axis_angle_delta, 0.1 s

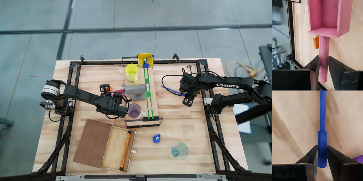R 90 -314 40, 6 10 -99, 90 -44 1, 13. L 71 196 108, 70 14 -70, -70 -9 -71, 14. Camera -304 5 1036, 40 1 -92, -1 -100 -2

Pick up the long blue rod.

right position: 0.9 0.2 0.0; rotation: -0.01 0.01 1.00 8.8; gripper: 0.0
left position: 0.0 0.0 0.0; gripper: 0.0
